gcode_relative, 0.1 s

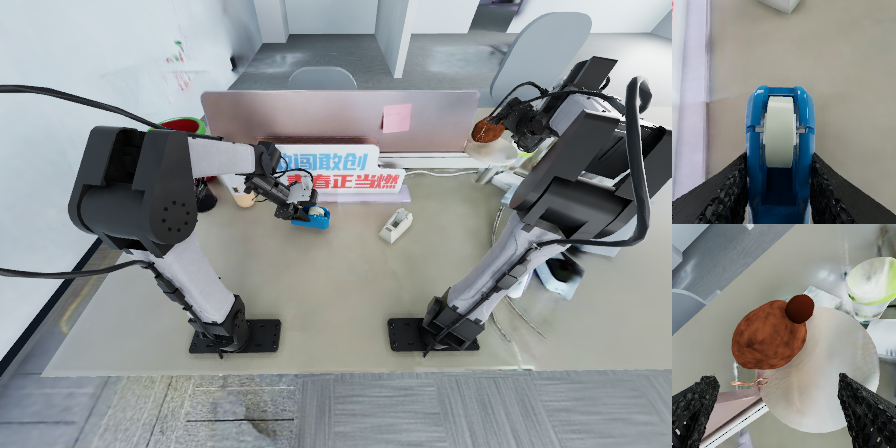R 494 -501 235, 81 -16 -57, -44 -79 -42, 92. L 317 77 71, 1 -63 -78, -98 14 -13, 42. Camera -77 -4 558, 59 0 -81, -1 -100 0

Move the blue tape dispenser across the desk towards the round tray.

T1 G91 G1 X0.0 Y0.0 Z0.0 A0.0 B-0.1 C0.3 S93.1
T2 G91 G1 X-0.2 Y-0.3 Z-0.5 A-0.1 B0.3 C-0.1 S0.0
